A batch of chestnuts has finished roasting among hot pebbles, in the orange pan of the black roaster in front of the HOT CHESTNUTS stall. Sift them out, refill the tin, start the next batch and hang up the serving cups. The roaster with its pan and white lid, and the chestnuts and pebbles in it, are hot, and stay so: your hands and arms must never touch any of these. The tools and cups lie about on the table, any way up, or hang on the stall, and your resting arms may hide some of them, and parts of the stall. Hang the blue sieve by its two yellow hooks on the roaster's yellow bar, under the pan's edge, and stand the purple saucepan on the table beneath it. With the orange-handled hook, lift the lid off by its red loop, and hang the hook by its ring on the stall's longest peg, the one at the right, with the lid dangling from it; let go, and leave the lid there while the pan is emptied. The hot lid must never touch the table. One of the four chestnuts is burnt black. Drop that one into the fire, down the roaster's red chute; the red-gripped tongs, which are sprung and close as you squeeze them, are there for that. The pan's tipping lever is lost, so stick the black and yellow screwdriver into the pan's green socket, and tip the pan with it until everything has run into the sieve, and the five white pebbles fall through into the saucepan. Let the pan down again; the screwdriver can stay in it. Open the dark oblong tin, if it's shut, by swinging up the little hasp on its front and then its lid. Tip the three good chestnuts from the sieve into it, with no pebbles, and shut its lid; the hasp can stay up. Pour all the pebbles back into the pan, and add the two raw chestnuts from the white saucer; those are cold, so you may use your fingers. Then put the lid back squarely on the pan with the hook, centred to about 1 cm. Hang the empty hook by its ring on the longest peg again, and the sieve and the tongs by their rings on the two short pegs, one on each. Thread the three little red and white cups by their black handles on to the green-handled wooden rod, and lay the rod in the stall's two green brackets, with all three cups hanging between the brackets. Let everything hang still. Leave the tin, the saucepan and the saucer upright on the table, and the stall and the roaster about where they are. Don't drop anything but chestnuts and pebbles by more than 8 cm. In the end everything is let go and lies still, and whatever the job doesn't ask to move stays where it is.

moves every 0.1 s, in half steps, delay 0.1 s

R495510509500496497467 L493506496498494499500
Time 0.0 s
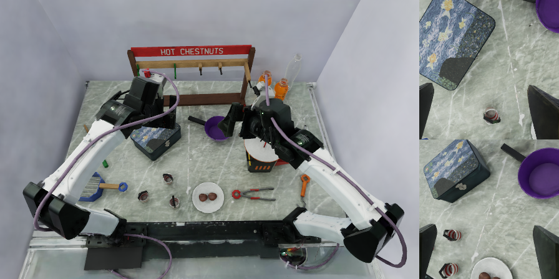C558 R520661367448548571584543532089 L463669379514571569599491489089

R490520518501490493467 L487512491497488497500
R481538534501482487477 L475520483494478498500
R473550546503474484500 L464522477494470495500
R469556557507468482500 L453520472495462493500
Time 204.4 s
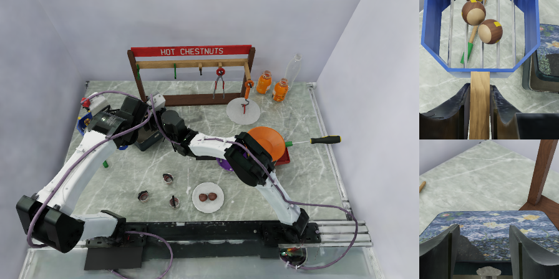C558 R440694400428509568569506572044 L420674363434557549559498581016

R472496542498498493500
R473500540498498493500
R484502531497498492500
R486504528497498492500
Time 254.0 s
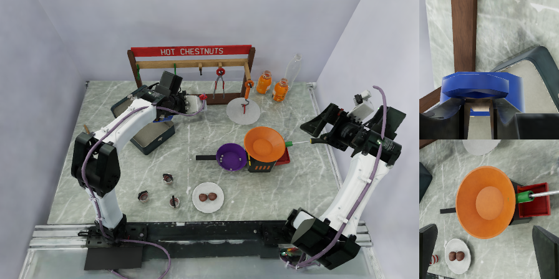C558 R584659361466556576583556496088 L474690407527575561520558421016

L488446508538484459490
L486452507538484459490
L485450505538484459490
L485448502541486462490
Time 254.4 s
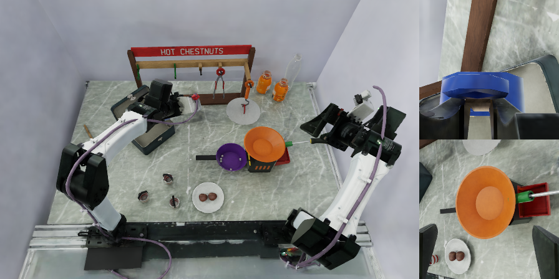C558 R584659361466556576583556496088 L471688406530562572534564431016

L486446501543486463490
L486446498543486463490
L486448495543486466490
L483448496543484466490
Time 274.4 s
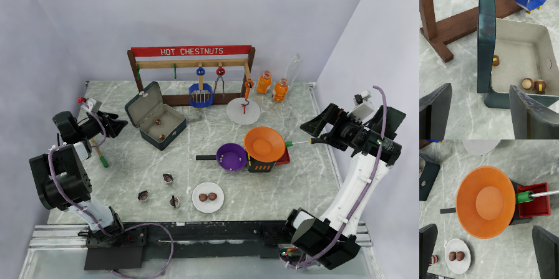C558 R584659361466556576583556496088 L419696397560514579580478444054

L501504498
L501504498
L501504498
L501504498
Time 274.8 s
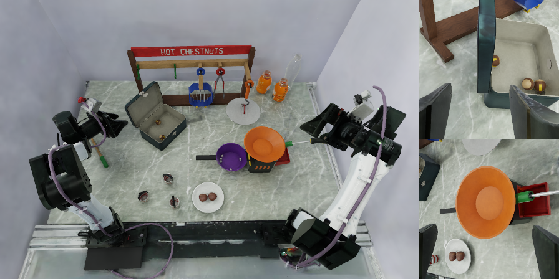C558 R584659361466556576583556496088 L419696397560514579580478444054

L501504498
L501504498
L501504498
L501504498
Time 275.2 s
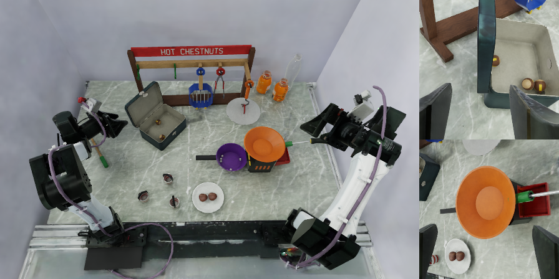C558 R584659361466556576583556496088 L419696397560514579580478444054

L501504498
hold
hold
hold
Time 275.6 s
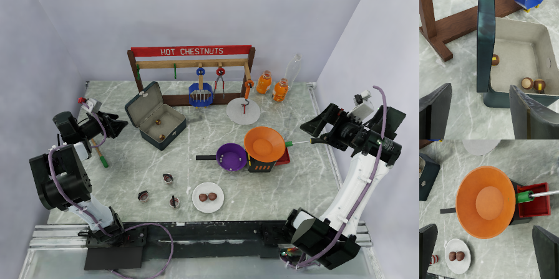C558 R584659361466556576583556496088 L419696397560515579580477444054

hold
hold
hold
hold
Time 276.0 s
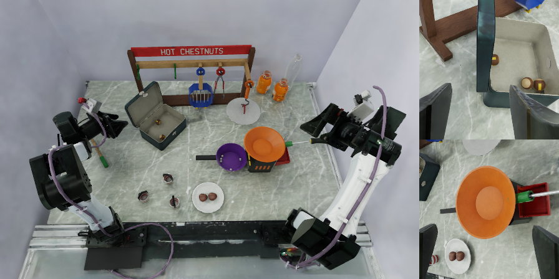C558 R584659361466556576583556496088 L419697397560515579580477444054

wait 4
L507496514503498505492
L517492526506496508492
L522490533508496509494
L527488536508498509500
L518490537508498507500
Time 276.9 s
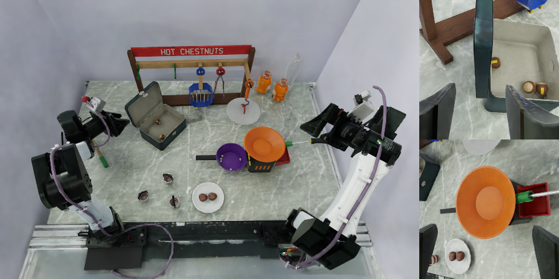C558 R584659361466556576583556496088 L422697399559516579581480445046

L514488539506498505500
L514484542507500504500
L519478543510502504500
L511474536510502504500
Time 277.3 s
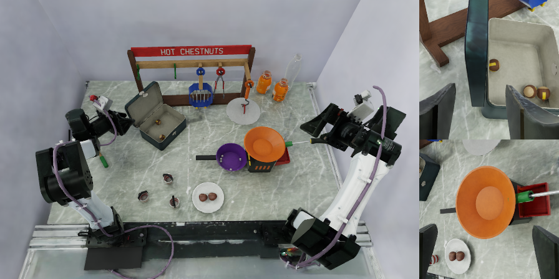C558 R584659361466556576583556496088 L426700402559518579581480445046

L503472527509500502500
L497470521509498502460
L497468519509498502460
L497468519509500502467
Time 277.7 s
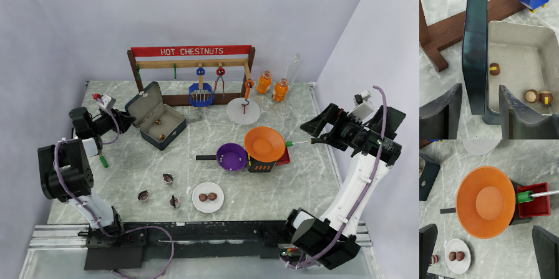C558 R584659361466556576583556496088 L427700404558518579581481445025

L498468517510502501485
L500470516510502501485
L501474511508502499485
L501482508507502501490
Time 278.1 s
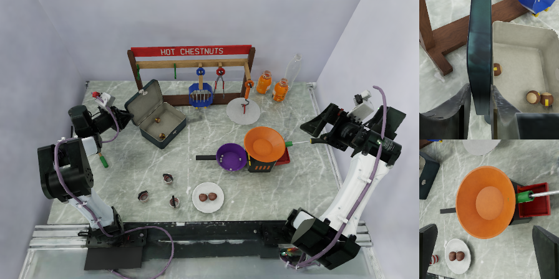C558 R584659361466556576583556496088 L427698405558517580581482445016

L499486507507502504490
L500488503514502512490
L503492500517502517490
L508492494522502527490
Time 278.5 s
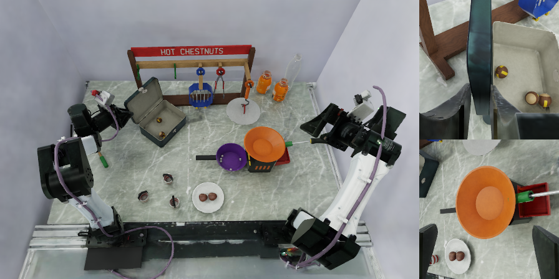C558 R584659361466556576583556496088 L427697406558516580581483444016

L511490488528502535490
L511490481534500540490
L512492474537500543490
L511494472538500544490
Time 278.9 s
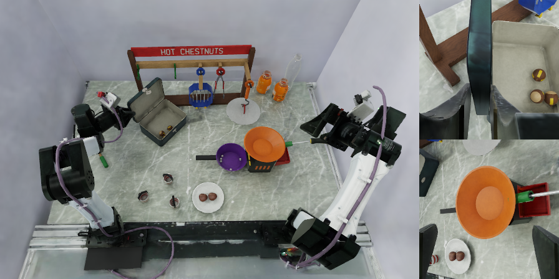C558 R584659361466556576583556496088 L429696406558515580581498441016

L511498472537500546490
L510500474539500547490
L511500472539500547490
L510502474540500545490
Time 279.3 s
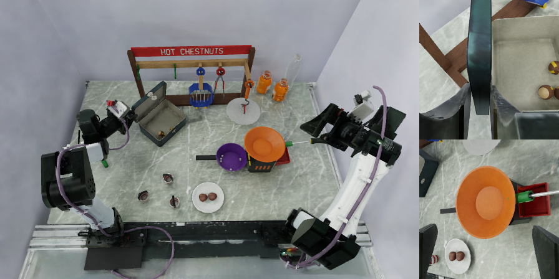C558 R584659361466556576583556496088 L433695402557513581578522441016

L508504473540500545490
L507506474541500544490
L505504473541498544490
L505502476543498545490
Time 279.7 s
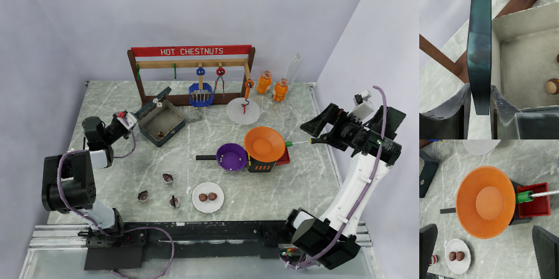C558 R584659361466556576583556496088 L436697399557511582571544445016

L504502474543498545490
L505500476546496545490
L503502476546494545490
L505512476543494542490
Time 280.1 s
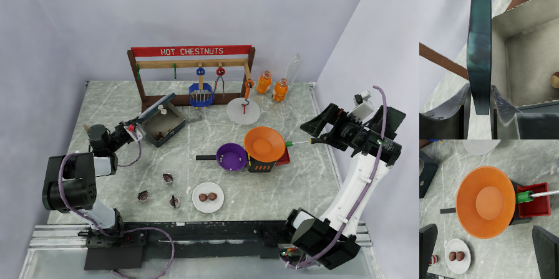C558 R584659361466556576583556496088 L439698395557507582560564452016

L504522477537494540490
L500518482529494531490
L499518483520494523490
L499516483512496516490
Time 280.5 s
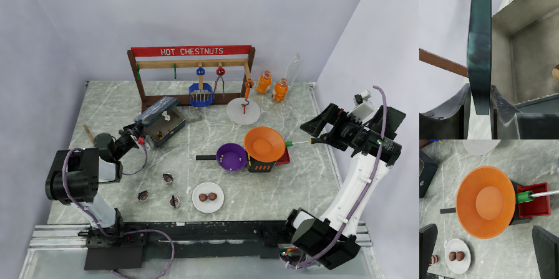C558 R584659361466556576583556496088 L442701393556504583550578462016

L499518483507496514490
L499522480505496512490
L500526479502496510490
L500532479499496510490
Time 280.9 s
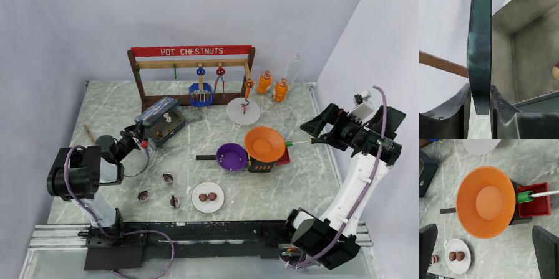C558 R584659361466556576583556496088 L443702392556503583546582466016

L500532479498498509490
L499526480499498507527
L499524480498498506527
L499522480498498506525
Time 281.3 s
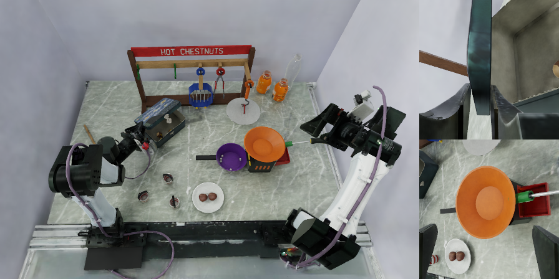C558 R584659361466556576583556496088 L443703392555503583545583468028

L499528480493498505500
L497532479492498503500
L497528482492498503500
L498518490493498502500
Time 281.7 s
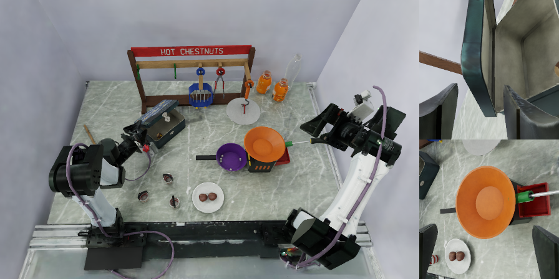C558 R584659361466556576583556496088 L443704390555504583543584468042

L497510497
L497506500
L498506499
L500506500
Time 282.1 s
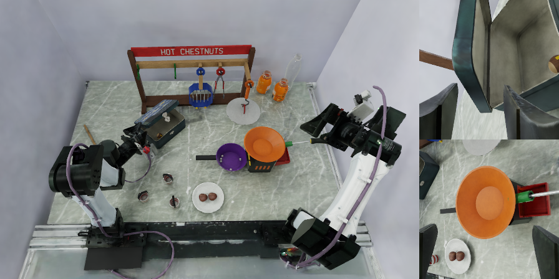C558 R584659361466556576583556496088 L443705390555505584543584467042

hold
hold
hold
hold
